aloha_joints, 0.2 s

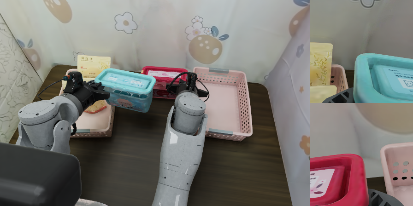R joints -85 -103 93 -102 -6 40 3, 569 -144 90, 90 6 -43, 0 -99 -14, 4. L joints 106 -99 -83 -138 2 57 -1, 437 131 191, 90 -14 -41, -7 -98 17, 2. Camera 47 -128 703, 54 11 -83, 18 -98 -2
[1.845, -1.723, -1.446, -2.414, 0.041, 0.988, -0.026, 0.03, -1.490, -1.793, 1.625, -1.772, -0.101, 0.693, 0.055, 0.05]

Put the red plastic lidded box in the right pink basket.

[1.845, -1.723, -1.446, -2.414, 0.041, 0.988, -0.026, 0.00, -1.492, -1.781, 1.628, -1.769, -0.024, 0.687, 0.022, 0.00]
